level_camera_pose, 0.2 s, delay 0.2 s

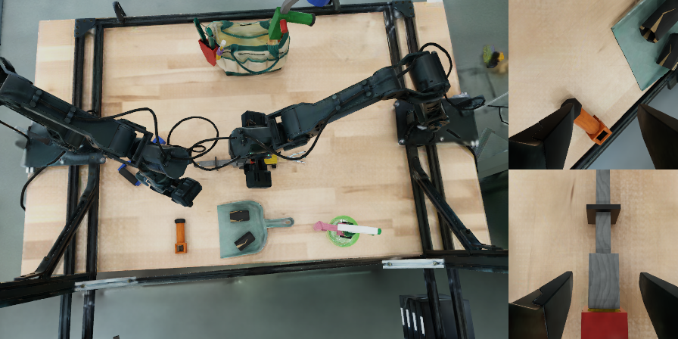R -34 922 235, -50 87 -4, -8 0 100, 48. L -180 898 121, 35 82 -45, 74 -54 -40, 44. Camera 986, 0 98 22, 100 1 0
R492731309450587496492500600048 L455724280535582455574446460044

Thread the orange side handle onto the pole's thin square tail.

L451729266509573432600491503050
